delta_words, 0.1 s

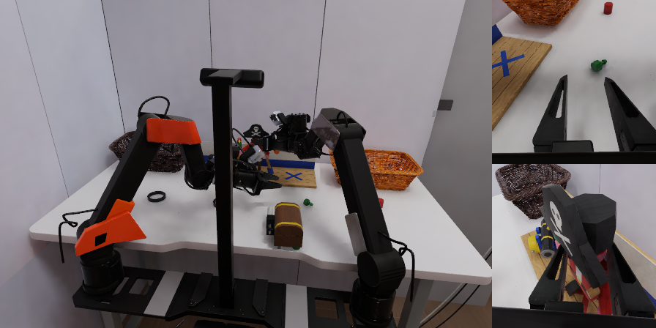R 41 374 1053, -75 15 65, 66 10 74, 36. L 98 438 851, 94 24 24, 23 7 -97, 36. Camera 520, 0 41 91, 100 -1 0

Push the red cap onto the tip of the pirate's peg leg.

R left 3 down 2 tipaway 0 close 36 L right 0 open 1
